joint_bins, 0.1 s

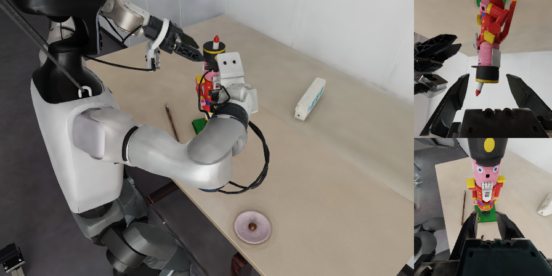R joints -78 -81 63 -14 80 26 30, 307 -53 182, 29 78 -56, 94 -35 -1, 32. L joints -123 76 -84 -37 31 -16 -55, 300 40 260, 76 -33 -55, 36 93 -7, 68. Camera -66 -547 624, 40 61 -69, 83 -56 0

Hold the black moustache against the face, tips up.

131 125 131 125 123 128 128 106 133 133 127 125 128 128 135 89
